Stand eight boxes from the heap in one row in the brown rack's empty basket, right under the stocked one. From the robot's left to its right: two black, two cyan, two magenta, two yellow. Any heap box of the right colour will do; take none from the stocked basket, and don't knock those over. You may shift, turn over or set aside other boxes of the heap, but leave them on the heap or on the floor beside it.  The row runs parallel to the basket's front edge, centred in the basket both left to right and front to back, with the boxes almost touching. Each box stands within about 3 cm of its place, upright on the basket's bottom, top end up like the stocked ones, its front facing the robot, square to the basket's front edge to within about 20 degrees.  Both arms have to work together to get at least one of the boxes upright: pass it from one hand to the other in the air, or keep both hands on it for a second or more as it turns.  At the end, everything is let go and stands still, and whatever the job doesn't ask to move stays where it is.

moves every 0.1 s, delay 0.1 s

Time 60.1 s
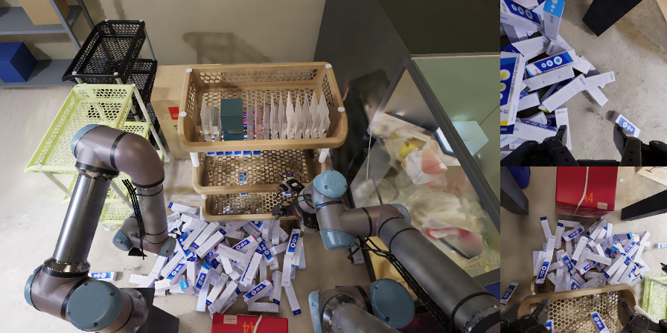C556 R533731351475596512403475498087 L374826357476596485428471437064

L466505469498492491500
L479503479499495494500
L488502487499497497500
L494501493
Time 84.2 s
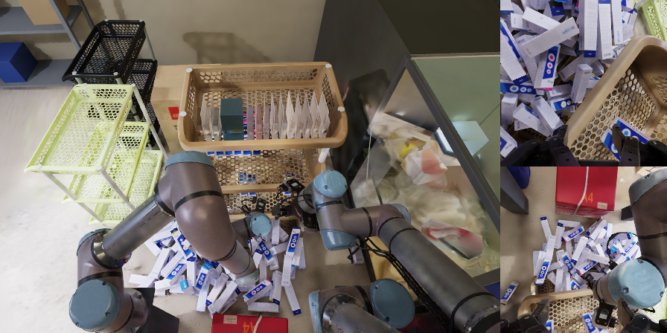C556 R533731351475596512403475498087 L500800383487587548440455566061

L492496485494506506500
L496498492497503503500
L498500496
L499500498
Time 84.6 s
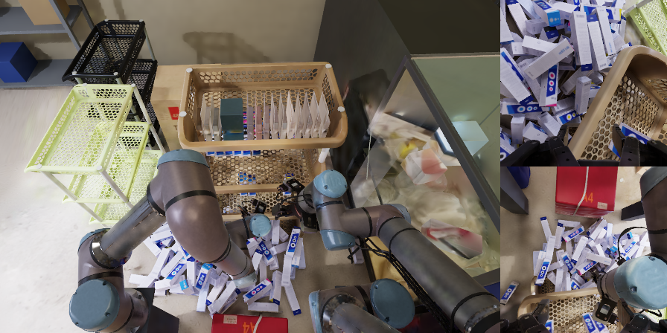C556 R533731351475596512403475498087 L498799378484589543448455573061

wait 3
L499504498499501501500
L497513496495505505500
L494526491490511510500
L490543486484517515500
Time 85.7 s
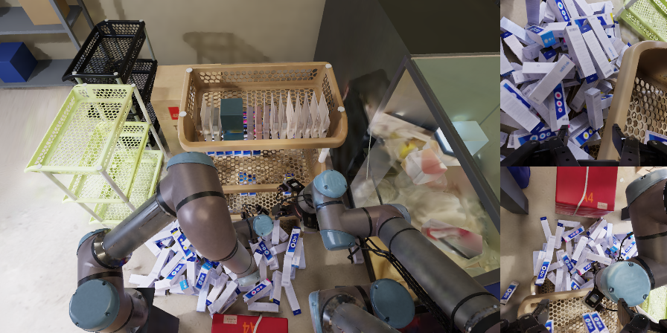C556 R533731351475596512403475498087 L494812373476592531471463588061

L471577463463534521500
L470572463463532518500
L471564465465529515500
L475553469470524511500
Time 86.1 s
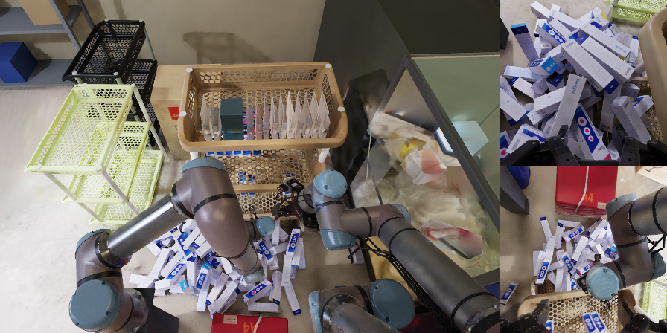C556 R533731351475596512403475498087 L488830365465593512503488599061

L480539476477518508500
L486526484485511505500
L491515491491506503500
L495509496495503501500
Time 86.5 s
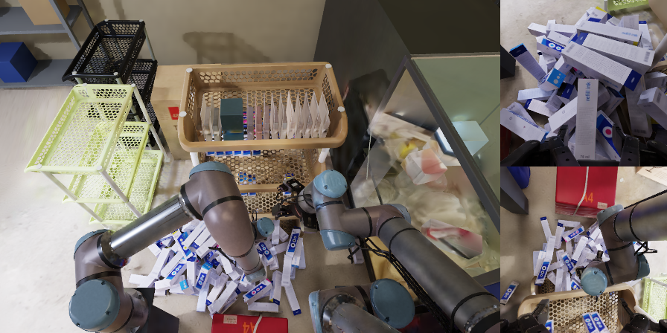C556 R533731351475596512403475498087 L483840359458591500520510597061

L497505498497502501500
L498503499
L499502500
L499502500
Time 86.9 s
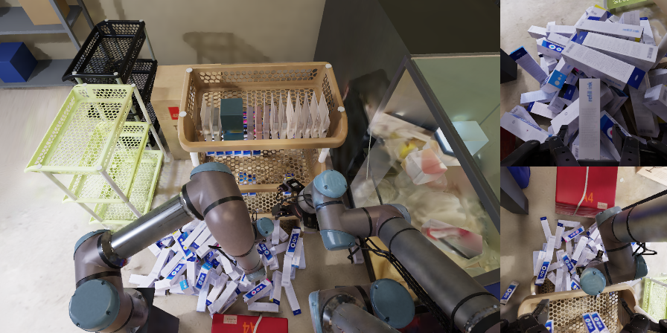C556 R533731351475596512403475498087 L482841358457590498522513597061

hold
L499501500
L498501500
hold
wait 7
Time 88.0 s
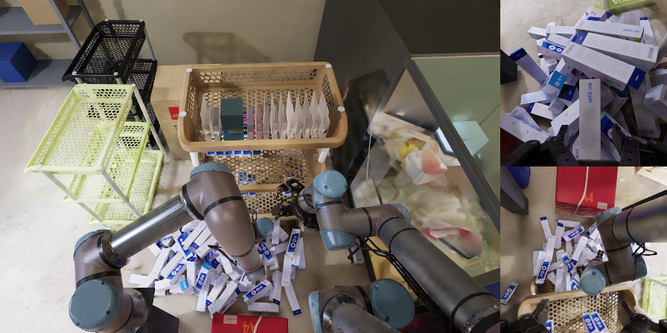C556 R533731351475596512403475498087 L482842358457590497522514597061

hold
L498506500
L496511500501499500500
L493516500
L492519500
L491521500
L491521500502500500500
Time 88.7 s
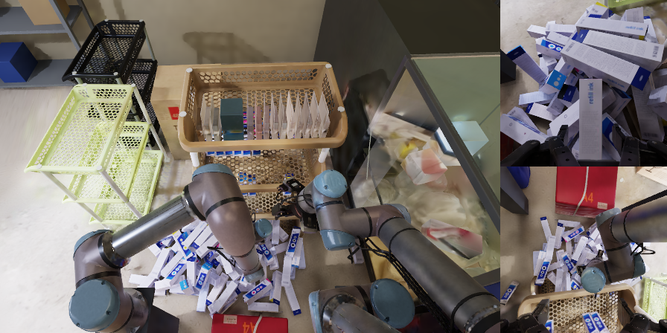C556 R533731351475596512403475498087 L480845358457590497522513597061

L490522500
L490522500
L490522500
L492519500
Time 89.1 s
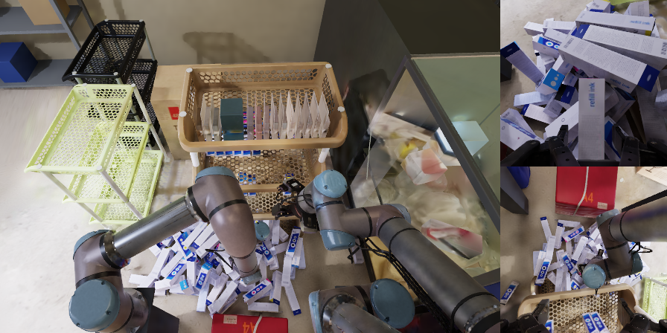C556 R533731351475596512403475498087 L477850358457590498522512597061

L493516501
L495512501500500500460
L497508501500500500460
L498505501500500500460
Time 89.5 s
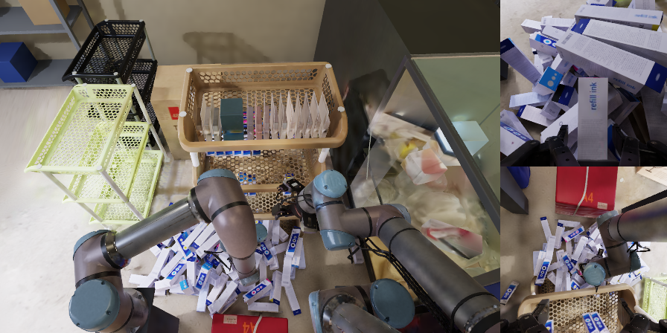C556 R533731351475596512403475498087 L475854358457590499522512597061

L500503501
L500501501500500500460
L501501500500500500463
L501501500500500500463
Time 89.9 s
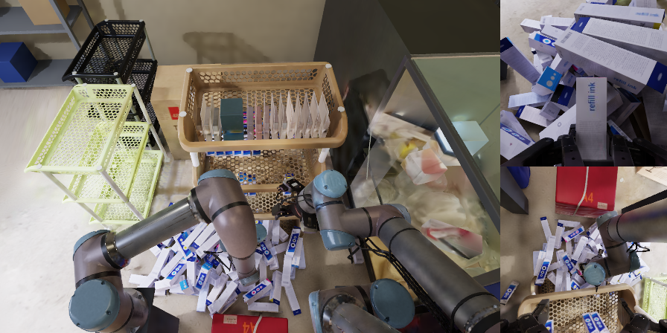C556 R533731351475596512403475498087 L475855358457590499522512597038

L500500500500500500463
L500494500
L500488500
L500482500
L501477501
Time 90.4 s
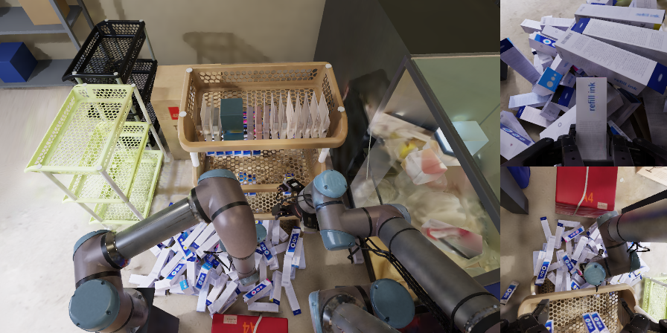C556 R533731351475596512403475498087 L475855358456590499522512597038

L502480501
L502480501
L502479501
L502477501
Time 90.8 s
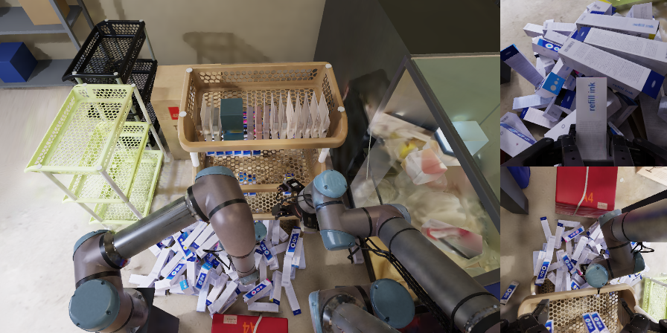C556 R533731351475596512403475498087 L475850358456590499522512597038

L501475501
L501479500
L501485500
L501490500
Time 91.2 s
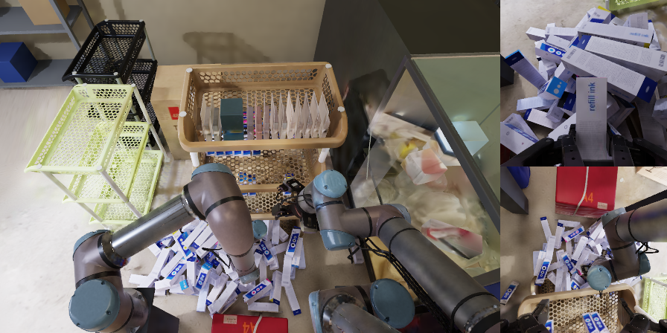C556 R533731351475596512403475498087 L475845358456590499522512597038

L502494500
L502497501
L502498501
L502498501
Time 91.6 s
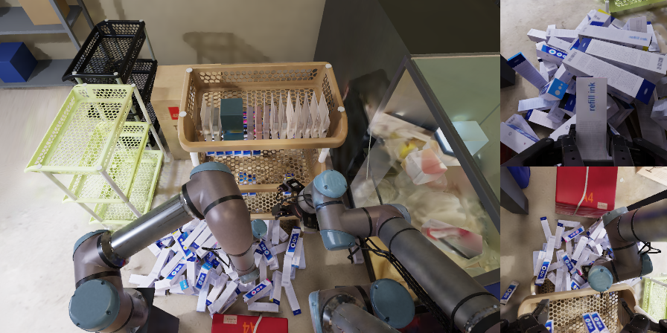C556 R533731351475596512403475498087 L475843358457590499522512597038

L502498501
L502498501
L502498501
L502499501
L502499500
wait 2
L503493499501502500490
L509475494504509501490
L518449487508520502490
L525419478513532502490
L530391469518543502490
L531370461522552502490
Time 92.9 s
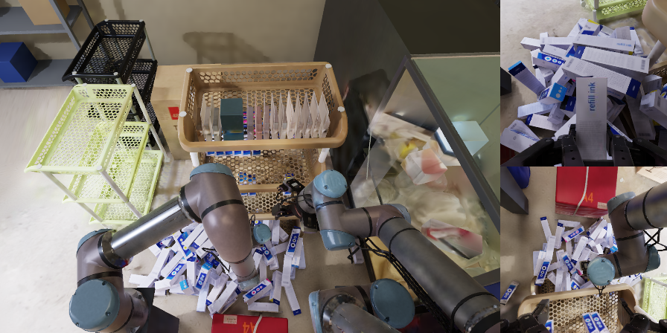C556 R533731351475596512403475498087 L478832355456589510535507593038

L524394467518542501490
L520388464520545500490
L515386464522547499490
L511382463523549498490
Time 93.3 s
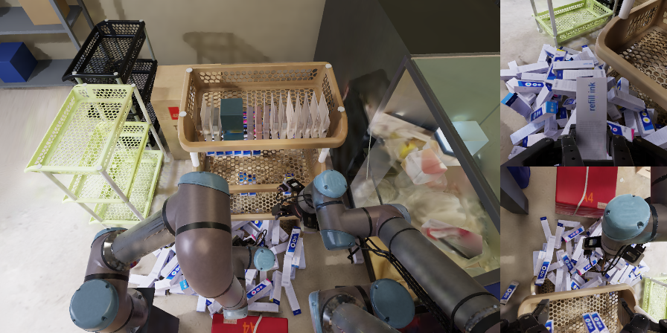C556 R533731351475596512403475498087 L485804346466585540568493573038

L508386465523549497490
L504402471521543496490
L502427478516533497490
L500453486511522497490
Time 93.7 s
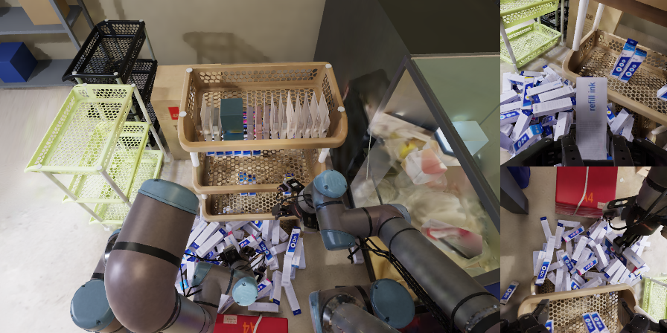C556 R533731351475596512403475498087 L487777338489576564590480539038

L500473492506513498490
L500486496503507499490
L500493498502503500490
L500497499
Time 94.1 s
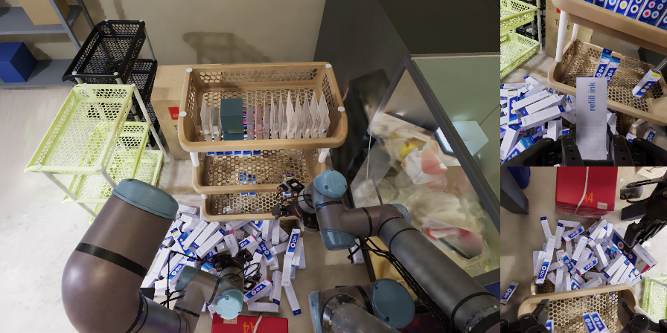C556 R533731351475596512403475498087 L487769335500571570594476524038

hold
hold
hold
hold
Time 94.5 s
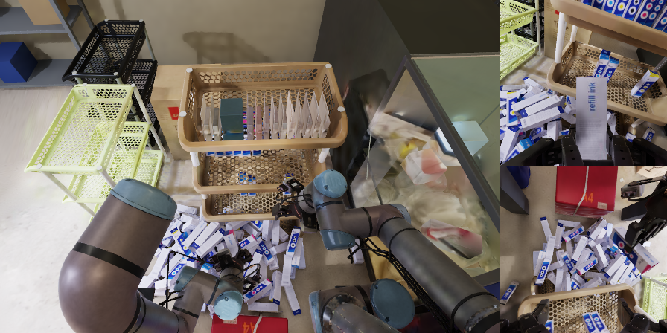C556 R533731351475596512403475498087 L487768335500571571594476524038

R499500500
R497502499499497501500
R493506498498493502500
R487510497496488504500
R482513495495483506500
R477517494494478508500
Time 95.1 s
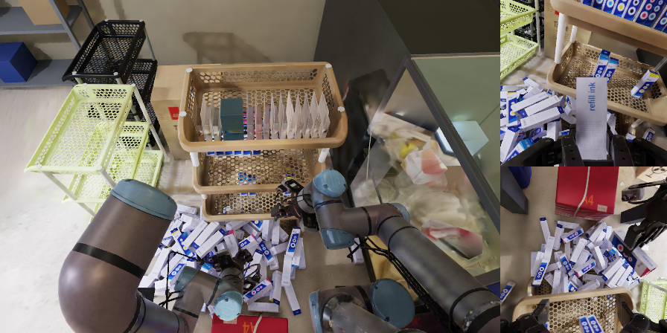C556 R531732351473596509404473493087 L487768335500570571594476523037

R473519493493474511500
R469522492493471513500
R466523491493469516500
R464524490494467519500
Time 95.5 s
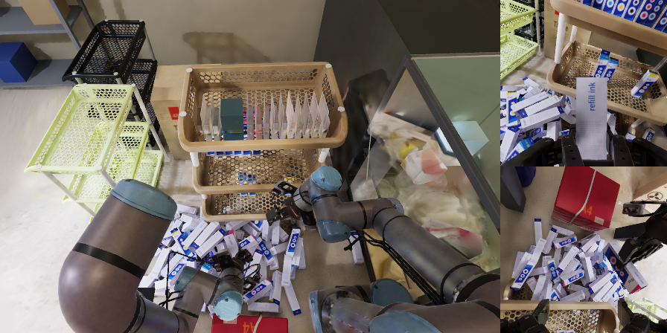C556 R525737349465593497410465476087 L487768335500570571594476523037

R462524490495467522500
R461523490496467525500
R461522491497468527500
R461521492498470529500
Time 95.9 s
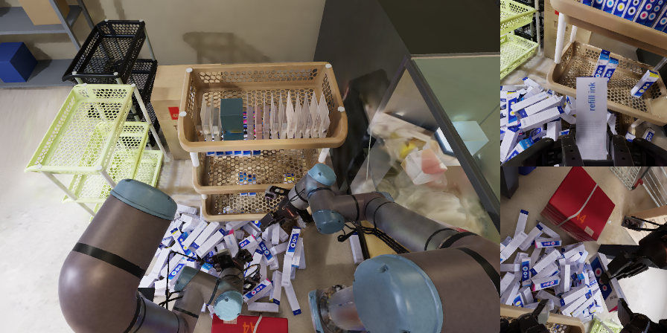C556 R516743347452586482427449454087 L487768335500571571594476523037

R462520493500472531500
R463519495502475532500
R465518497503478532500
R468517499504481531500
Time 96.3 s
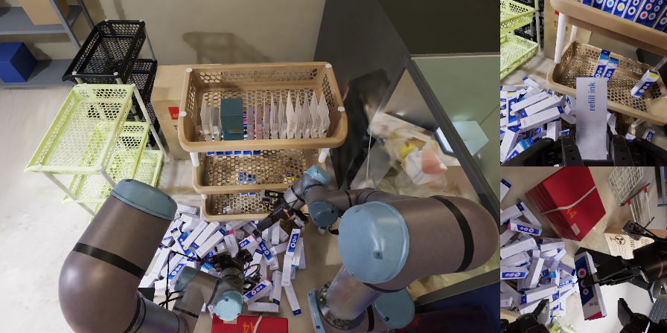C556 R507748345438572468455434440087 L487768335500571571594476523037

R471516500505485530500
R474515502506488528500
R477514503506490526500
R480513504506493523500
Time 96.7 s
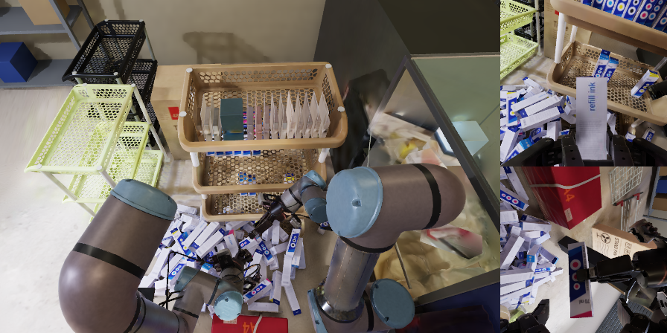C556 R499752345427556461481429432087 L487768335500571571594476523037

R484511504505495519500
R488509504504497515500
R491507503503498511500
R495504502502499507500
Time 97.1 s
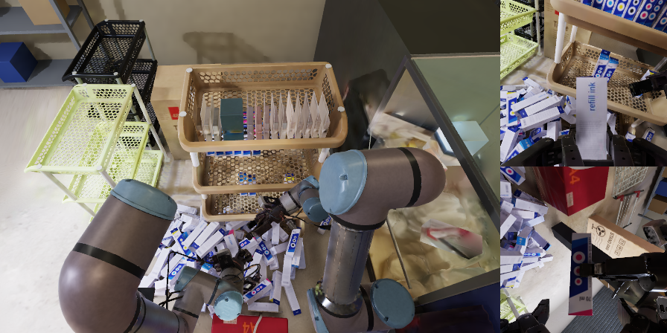C556 R495754346421545460497431428087 L487768335500571571594476523037

R497503502501499504500
R498501501
hold
hold
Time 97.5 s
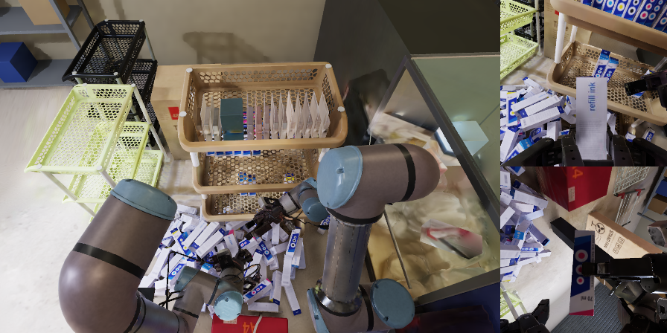C556 R494755346419542460501432427087 L487768335500571571594476523037

hold
hold
R495503498499500500475
R490505496499501500475
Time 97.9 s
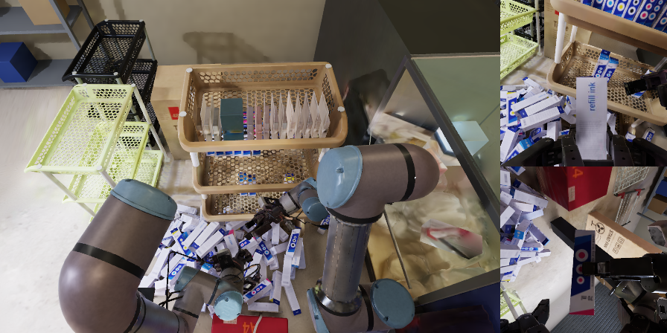C556 R494755346419542460501432427087 L487768335500571571594476523037

R486508494498501500475
R482509493
R481510491497501500486
R482509491497501500500
